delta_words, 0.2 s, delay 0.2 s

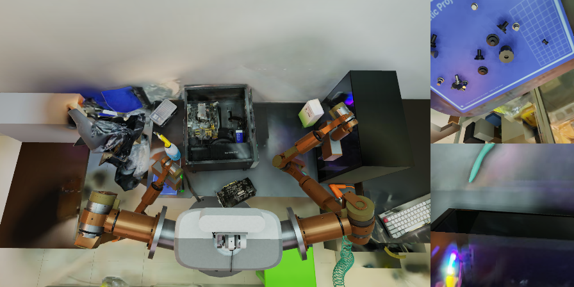R 499 1122 340, -1 100 -3, 0 3 100, 84. L -251 1311 205, -15 97 -19, 80 0 -61, 84. Camera 1373, 0 95 31, 100 0 0

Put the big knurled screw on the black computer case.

R tipaway 0 L left 3 down 10 near 2 tipaway 3 ccw 7 close 59
